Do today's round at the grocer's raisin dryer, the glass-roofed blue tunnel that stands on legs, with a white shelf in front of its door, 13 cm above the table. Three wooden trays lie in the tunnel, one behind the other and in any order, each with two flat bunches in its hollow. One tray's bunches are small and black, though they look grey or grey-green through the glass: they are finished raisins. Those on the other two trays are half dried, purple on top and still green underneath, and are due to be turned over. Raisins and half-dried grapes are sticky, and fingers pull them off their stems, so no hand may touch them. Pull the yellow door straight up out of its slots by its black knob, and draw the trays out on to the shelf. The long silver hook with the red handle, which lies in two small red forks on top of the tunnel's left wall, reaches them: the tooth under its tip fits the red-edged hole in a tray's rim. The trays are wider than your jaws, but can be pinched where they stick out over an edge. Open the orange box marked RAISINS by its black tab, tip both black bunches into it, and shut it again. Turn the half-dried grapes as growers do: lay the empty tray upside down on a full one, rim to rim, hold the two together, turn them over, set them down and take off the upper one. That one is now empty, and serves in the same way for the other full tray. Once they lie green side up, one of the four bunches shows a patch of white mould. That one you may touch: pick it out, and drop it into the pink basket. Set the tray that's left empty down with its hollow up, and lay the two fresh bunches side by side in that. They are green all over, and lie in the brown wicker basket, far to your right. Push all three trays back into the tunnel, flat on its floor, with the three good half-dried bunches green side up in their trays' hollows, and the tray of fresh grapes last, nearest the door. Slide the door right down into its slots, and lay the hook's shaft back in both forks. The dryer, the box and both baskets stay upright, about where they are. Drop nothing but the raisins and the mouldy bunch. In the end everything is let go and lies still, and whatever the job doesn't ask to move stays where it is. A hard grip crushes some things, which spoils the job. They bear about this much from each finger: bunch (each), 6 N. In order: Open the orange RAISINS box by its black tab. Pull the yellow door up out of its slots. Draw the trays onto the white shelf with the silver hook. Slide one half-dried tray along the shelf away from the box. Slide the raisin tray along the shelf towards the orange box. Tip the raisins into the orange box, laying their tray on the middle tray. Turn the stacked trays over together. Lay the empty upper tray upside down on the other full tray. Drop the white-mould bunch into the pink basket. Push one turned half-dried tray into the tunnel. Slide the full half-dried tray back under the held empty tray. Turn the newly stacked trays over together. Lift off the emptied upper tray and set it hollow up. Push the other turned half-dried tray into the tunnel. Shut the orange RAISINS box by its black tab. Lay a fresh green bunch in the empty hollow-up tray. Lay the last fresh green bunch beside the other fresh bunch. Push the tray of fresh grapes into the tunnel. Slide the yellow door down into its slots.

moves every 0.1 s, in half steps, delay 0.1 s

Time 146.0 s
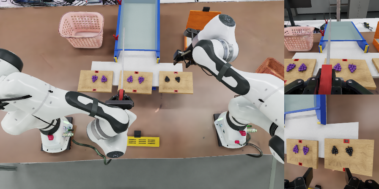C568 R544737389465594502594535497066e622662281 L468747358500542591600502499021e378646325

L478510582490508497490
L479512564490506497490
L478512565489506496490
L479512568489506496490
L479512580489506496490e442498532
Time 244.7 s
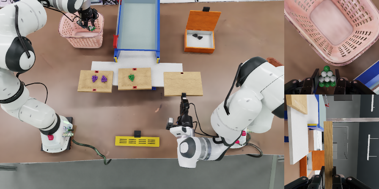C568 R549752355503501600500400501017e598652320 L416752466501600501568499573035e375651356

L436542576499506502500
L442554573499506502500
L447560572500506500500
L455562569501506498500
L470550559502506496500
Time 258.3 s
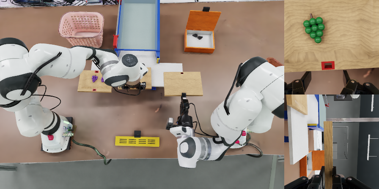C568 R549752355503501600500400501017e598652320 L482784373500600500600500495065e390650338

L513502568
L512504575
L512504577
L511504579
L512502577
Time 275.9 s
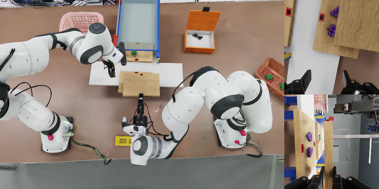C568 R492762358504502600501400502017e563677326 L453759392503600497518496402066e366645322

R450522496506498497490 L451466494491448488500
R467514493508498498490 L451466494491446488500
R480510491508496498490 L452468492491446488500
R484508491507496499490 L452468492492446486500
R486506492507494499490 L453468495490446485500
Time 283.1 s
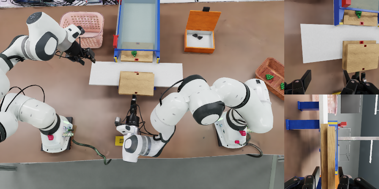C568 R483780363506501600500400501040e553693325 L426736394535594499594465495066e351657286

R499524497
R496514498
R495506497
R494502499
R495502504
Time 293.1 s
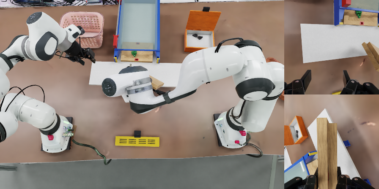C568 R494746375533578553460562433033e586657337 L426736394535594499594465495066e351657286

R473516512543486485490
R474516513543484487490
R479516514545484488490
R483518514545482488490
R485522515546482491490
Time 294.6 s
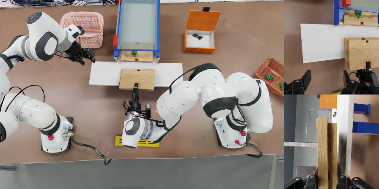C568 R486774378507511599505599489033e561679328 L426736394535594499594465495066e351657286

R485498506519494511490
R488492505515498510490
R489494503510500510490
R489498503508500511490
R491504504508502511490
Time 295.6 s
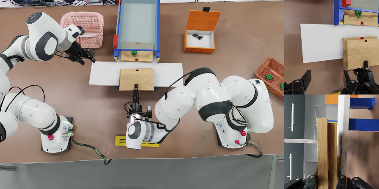C568 R486777379503501600504600498033e558684327 L426736394535594499594465495066e351657286

R488520505502502508490
R488520505502504508490
R488518505501504507490
R487516507501504507490
R487516507501504507490
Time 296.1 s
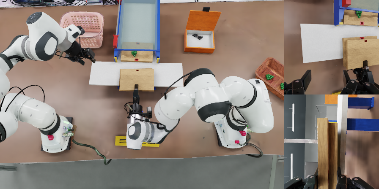C568 R486778379503501600504600499033e557685326 L426736394535594499594465495066e351657286

R488514505501504507490
R490514506501502507490
R494510503
R496506503
R497502501
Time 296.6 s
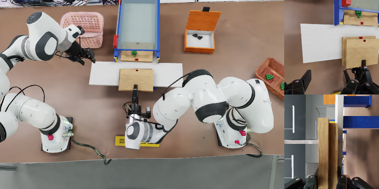C568 R485780379504500600502600500033e556687327 L426736394535594499594465495066e351657286

R499502502
hold
hold
R500502500498500504514
R500502500498500504514
R500502500499500502514
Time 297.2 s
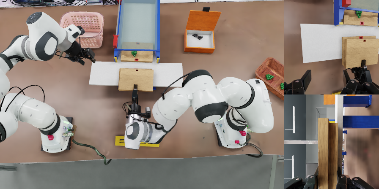C568 R485780379504500600501600500036e556688327 L426736394535594499594465495066e351657286

R500502500498500499507
hold
R500498496
R500496496
R501496498
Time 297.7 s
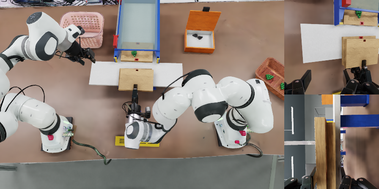C568 R484780380504501600500600499046e556688327 L426736394535594499594465495066e351657286

R501496498
R502496501
R502496501
R501496494
R500496487
R502496476
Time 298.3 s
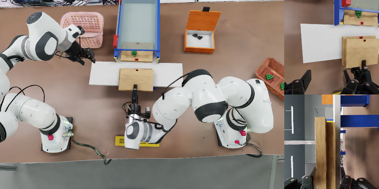C568 R484781379504501600500600499046e556688327 L426736394535594499594465495066e351657286

R501494464
R504490463
R506486464
R509480475
R511476483
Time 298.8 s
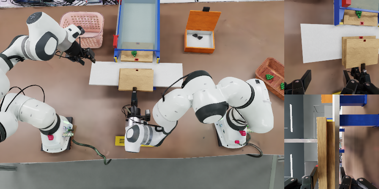C568 R483780375502502600500600498046e556688326 L426736394535594499594465495066e351657286

R512478491503506499500
R513480493503506499500
R515482492
R515484492
R515486492503504499460
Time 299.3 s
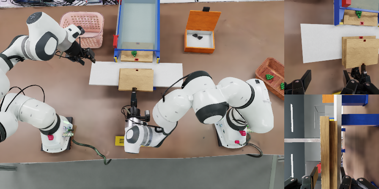C568 R483779374502501600501600499046e556688326 L426736394535594499594465495066e351657286

R515486492503504499460
R514488492502504501460
R510490494500502500467
R507494499500502500476
R506500501500500500484
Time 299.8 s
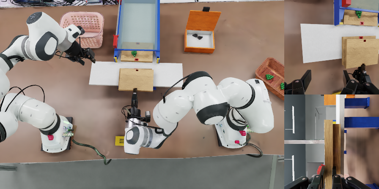C568 R484778373504501600500600499016e556687325 L426736394535594499594465495066e351657286

R503500504500500500484
R503500504500500500484
R501500503
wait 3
R499500502497498501490
R499500502495498502490
R498500495
R497500489
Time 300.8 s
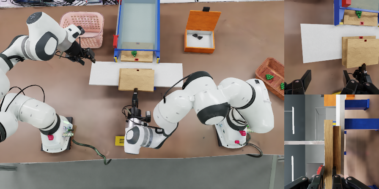C568 R485777373504501600501600499016e556687324 L426736394535594499594465495066e351657286

R497500480
R496502470
R498502467
R498504467
R497504476
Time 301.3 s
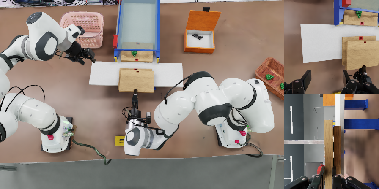C568 R485777370503502600500600498016e557686323 L426736394535594499594465495066e351657286

R498504483
R500504488
R500506491
R500492491
R499480493
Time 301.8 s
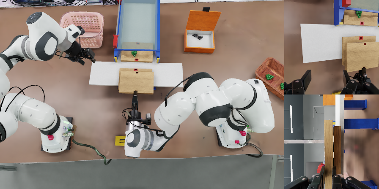C568 R484777368503503600500600497016e558685323 L426736394535594499594465495066e351657286

R500454496
R500428500
R513412500
R530408500
R559426496
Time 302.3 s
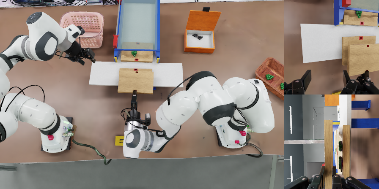C568 R484770366504504600499600496016e560681322 L426736394535594499594465495066e351657286

R581444494
R596458491
R604466489
R603468490
R603468490505498503490
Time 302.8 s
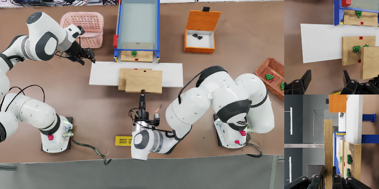C568 R497763363505505600502600495016e568671322 L426736394535594499594465495066e351657286

R602466492507498504490
R605464491507498504490
R577468496506498506490
R576468494504498505490
R579466493504498505490
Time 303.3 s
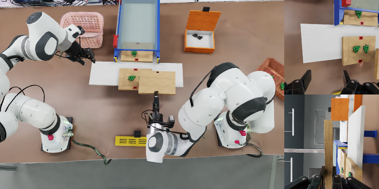C568 R515760360505503600503600497016e577664321 L426736394535594499594465495066e351657286

R588466489504500505490
R568468492503498506490
R569466490505498507490
R575466488505498507490
R578468486504498505490
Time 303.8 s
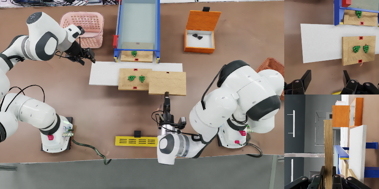C568 R529758358505503600503600497016e584659320 L426736394535594499594465495066e351657286

R564468487504496505490
R554468489503496506490
R544470490503496506490
R539474492503496506490
R532476492503496506490
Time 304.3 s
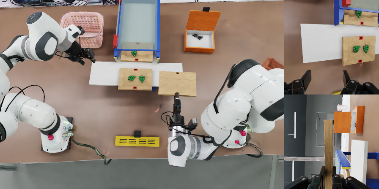C568 R541756356506502600503600498016e592655319 L426736394535594499594465495066e351657286

R526480494503496506490
R517482493502496505490
R513482493501498507490
R511484492501498507490
R511484492501498507490
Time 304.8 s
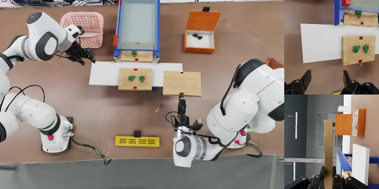C568 R546754355505501600503600499016e596653318 L426736394535594499594465495066e351657286

R512484491501496507490
R509486491502496505490
R504486493502496505490
R498486495502496505490
R496488495501496507490
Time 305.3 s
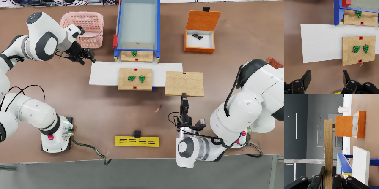C568 R549754355505500600503600499016e598652318 L426736394535594499594465495066e351657286

R493488496499498506490
R493490496500498530490
R495492497502498551490
R496496498504498593490
R498500499505500617490
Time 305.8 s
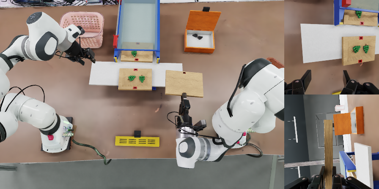C568 R549752354505500600486599500016e600652318 L426736394535594499594465495066e351657286

R497504501504500598490
R497504501504500609490
R497504501503500620490
R496504503503500599490
R496504503503500611490
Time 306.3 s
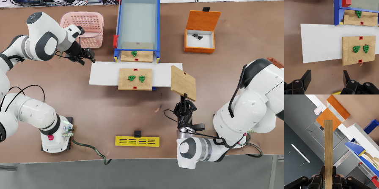C568 R549752354504500600426567503016e600651317 L426736394535594499594465495066e351657286

R495504504505500621490
R495504504503500599490
R495504504503500611490
R495504504505500621490
R495504504502500601490
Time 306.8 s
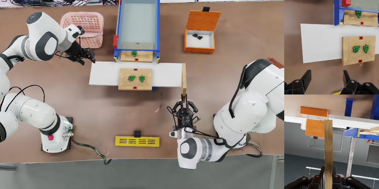C568 R549752354504500600400505504016e600651317 L426736394535594499594465495066e351657286

R495504504504500614490
R494504506504500623490
R493504505504500602490
R493504505504500614490
R493504505505500621490
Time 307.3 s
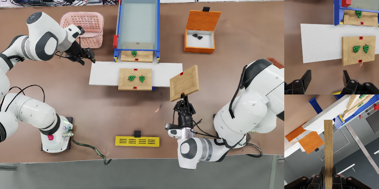C568 R549752354504501600420440504016e600651317 L426736394535594499594465495066e351657286

R494506503504500600490
R494506503503500595490
R494506503503500595490
R493506505503500586490
R493506505503500574490
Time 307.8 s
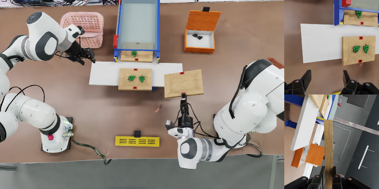C568 R549752354504501600474404502016e600652317 L426736394535594499594465495066e351657286

R493506505502500547490
R492506502502500526490
R492506502500500512490
R492506502
R491506504
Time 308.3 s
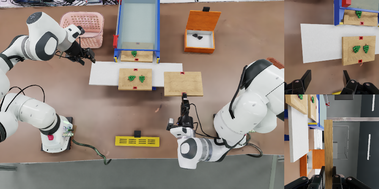C568 R549752354504501600499400501016e600652317 L426736394535594499594465495066e351657286

R491506504
R492506502
R492506502
R491504500
R492504498
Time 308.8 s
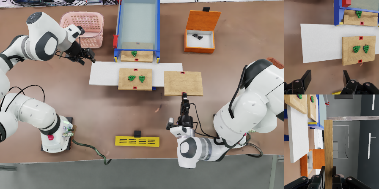C568 R550752354505502600500400502016e600652317 L426736394535594499594465495066e351657286

R492502498
R494502499
R496500500
hold
hold
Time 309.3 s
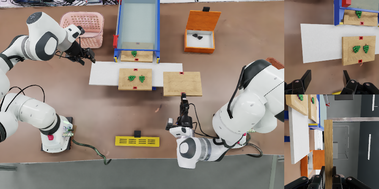C568 R548752354504502600500400502016e599652317 L426736394535594499594465495066e350657286

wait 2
L505500498499500502500e499496506
L520504497497500505500e494488524
L541512495492500510500e489474553
L571522491490498515500e489458592
L602536489487498520500e497444631
L628552486487498525500e517436662
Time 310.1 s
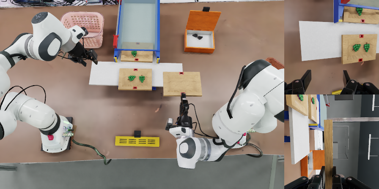C568 R548753354504502600500400502016e599652317 L430737391530595497595470496066e349655291

L652568480487498527500e546436682
L669584469491498529500e579444689
L680598459495500529500e612456679
L681610444503500529500e638472660
L676614432506500526500e654490632
